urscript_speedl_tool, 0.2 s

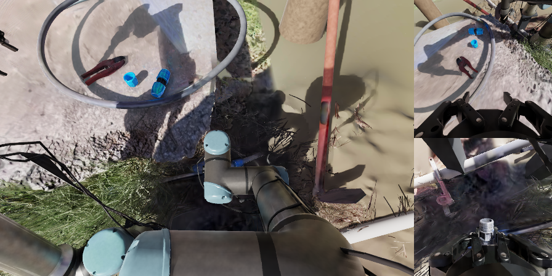R -39 867 219, -2 100 -8, -100 -1 8, 39. L -698 472 519, 34 94 8, -17 14 -97, 88. Camera 1033, -10 90 41, 99 11 0

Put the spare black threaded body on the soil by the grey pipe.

speedl(in_tool([0.122, 0.063, 0.178, 0.02, 0.08, 0.01]), a=5) # right
rq_move(255) # right
speedl(in_tool([0.000, 0.000, 0.000, 0.00, 0.00, 0.00]), a=5) # left
rq_move(0) # left
